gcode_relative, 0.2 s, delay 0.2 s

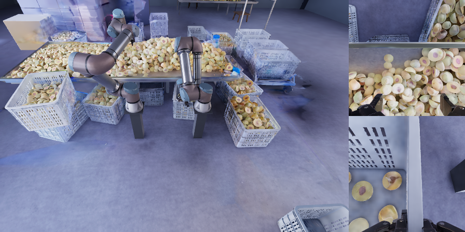R 235 -210 222, -4 -31 -95, -99 11 0, 15. L 381 368 804, 47 2 -88, -2 100 1, 88. Camera -1133 17 1380, 72 -5 -69, -3 -100 3

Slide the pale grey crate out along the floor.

T1 G91 G1 X0.0 Y0.0 Z0.0 A0.0 B0.0 C0.0 S0.3
